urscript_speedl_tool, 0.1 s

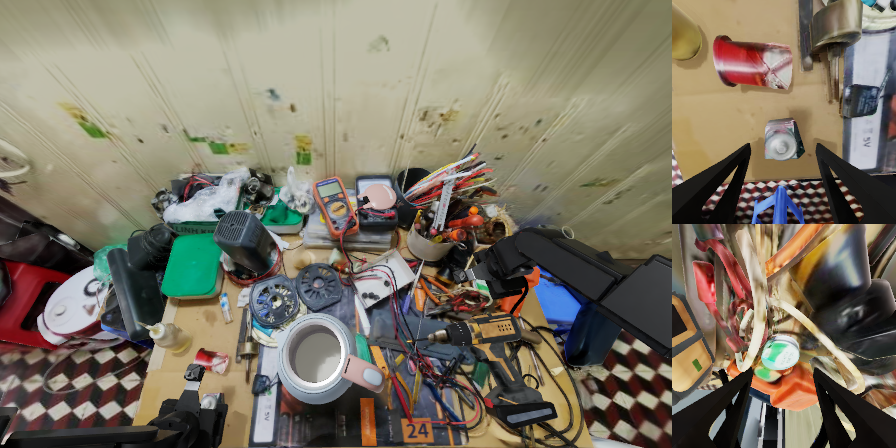R 397 670 227, 20 98 4, -15 -1 99, 70. L -270 686 -52, 0 97 25, 100 2 -8, 74. Base. Camera 730, 0 86 50, 100 0 0

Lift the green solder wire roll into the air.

speedl(in_tool([-0.003, 0.005, 0.056, -0.01, 0.29, 0.02]), a=5) # right
rq_move(72) # right
speedl(in_tool([0.018, -0.008, -0.143, 0.02, -0.04, -0.01]), a=5) # left
rq_move(65) # left
set_base([0.000, 0.000, 0.00])
